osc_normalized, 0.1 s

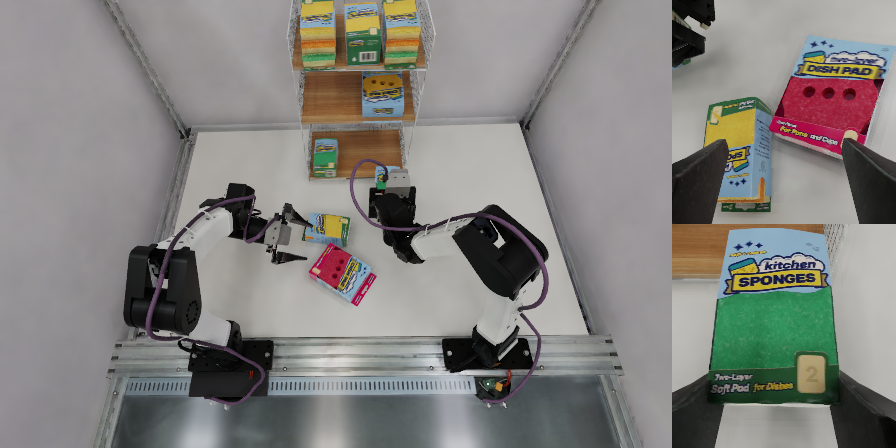R 399 -99 79, 95 -1 -32, -1 -100 1, 68. L 246 120 136, -7 -95 -32, -93 17 -32, 80. Camera -158 15 939, 49 3 -87, 0 -100 -4

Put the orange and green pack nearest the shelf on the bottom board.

[0.066, -0.001, -0.022, 0.000, 0.002, -0.005, 0.35, 0.000, 0.000, 0.000, 0.000, 0.000, 0.000, -0.86]
